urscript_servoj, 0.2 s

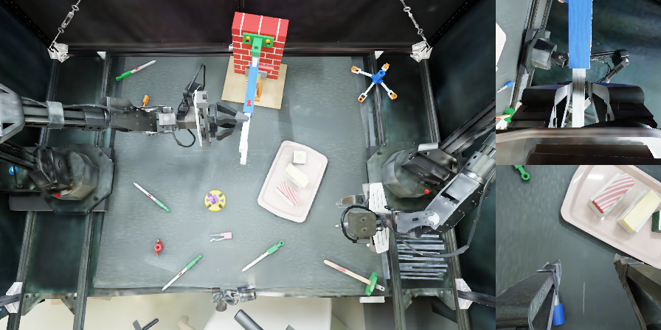R joints 56 -30 57 -42 55 71, -115 -253 133, 12 57 -81, 98 8 20, 45. L joints 18 2 44 20 -46 -124, 91 -11 232, 6 -100 -5, 35 -3 94, 14. Camera -165 -10 877, 23 -1 -97, -1 -100 1
servoj([0.9702, -0.5185, 0.9978, -0.7282, 0.9611, 1.2405]) # right
rq_move(68) # right
servoj([0.3178, 0.0282, 0.7662, 0.3562, -0.7982, -2.1646]) # left
rq_move(199) # left

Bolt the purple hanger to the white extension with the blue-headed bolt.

servoj([1.0815, -0.5571, 1.0680, -0.6325, 0.9455, 1.2865]) # right
rq_move(63) # right
servoj([0.3248, 0.0281, 0.7676, 0.3552, -0.7942, -2.1678]) # left
rq_move(255) # left
